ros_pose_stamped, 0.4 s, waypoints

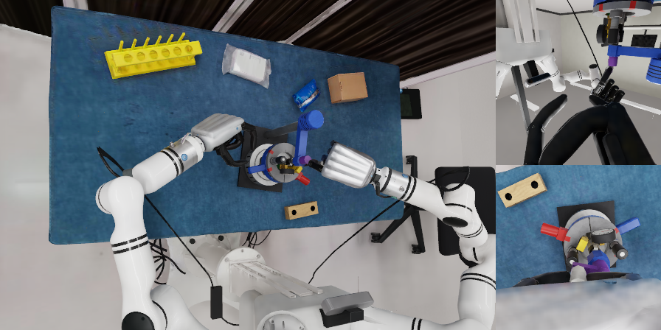R 399 -11 264, -1 1 -100, 24 97 1, 16, tips -10 100 114, -28 114 143, -26 72 85, -38 80 64, -56 81 57. L 416 180 258, -54 -84 0, 84 -54 -2, 28, tips 24 95 112, 48 124 136, 41 79 83, 54 82 67, 68 86 54. Camera 345 507 967, 6 -42 -91, -1 -91 42
right_pose: {position: {x: 0.3985, y: -0.0107, z: 0.2635}, orientation: {x: -0.122, y: -0.992, z: -0.003, w: 0.005}}
right_gripper: {position: 0.0158}
right_thumb: {thumb_x: -0.0096, thumb_y: 0.0995, thumb_z: 0.1136}
right_index: {index_x: -0.0282, index_y: 0.1136, index_z: 0.1434}
right_middle: {middle_x: -0.0259, middle_y: 0.0716, middle_z: 0.0854}
right_ring: {ring_x: -0.0376, ring_y: 0.0799, ring_z: 0.0644}
right_little: {little_x: -0.0557, little_y: 0.0810, little_z: 0.0570}
left_pose: {position: {x: 0.4161, y: 0.1798, z: 0.2583}, orientation: {x: 0.616, y: 0.345, z: -0.624, w: 0.335}}
left_gripper: {position: 0.0279}
left_thumb: {thumb_x: 0.0236, thumb_y: 0.0955, thumb_z: 0.1120}
left_index: {index_x: 0.0479, index_y: 0.1241, index_z: 0.1364}
left_middle: {middle_x: 0.0406, middle_y: 0.0793, middle_z: 0.0830}
left_ring: {ring_x: 0.0537, ring_y: 0.0820, ring_z: 0.0669}
left_little: {little_x: 0.0680, little_y: 0.0856, little_z: 0.0541}

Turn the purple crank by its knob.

right_pose: {position: {x: 0.3824, y: 0.0111, z: 0.2636}, orientation: {x: -0.120, y: -0.993, z: -0.002, w: 0.002}}
right_gripper: {position: 0.0000}
right_thumb: {thumb_x: -0.0096, thumb_y: 0.0994, thumb_z: 0.1138}
right_index: {index_x: -0.0282, index_y: 0.1135, index_z: 0.1433}
left_pose: {position: {x: 0.4160, y: 0.1800, z: 0.2583}, orientation: {x: 0.617, y: 0.345, z: -0.623, w: 0.335}}
left_gripper: {position: 0.0337}
left_thumb: {thumb_x: 0.0231, thumb_y: 0.0961, thumb_z: 0.1108}
left_index: {index_x: 0.0477, index_y: 0.1225, index_z: 0.1360}
